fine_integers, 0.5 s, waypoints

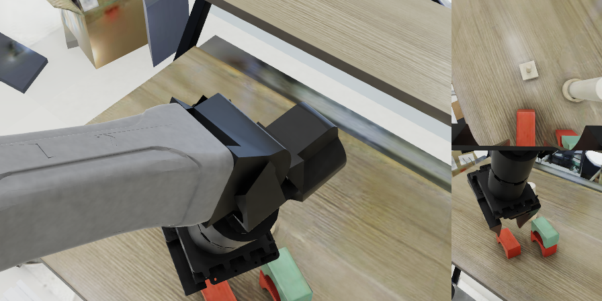R 206 3 67, 20 42 -89, 91 -42 0, 44. Camera -18 -200 621, 49 42 -76, 65 -76 0
20557,337,6668,-23808,-15284,-5839,4415

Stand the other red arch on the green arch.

20594,730,2282,-23708,-15308,-5870,4417
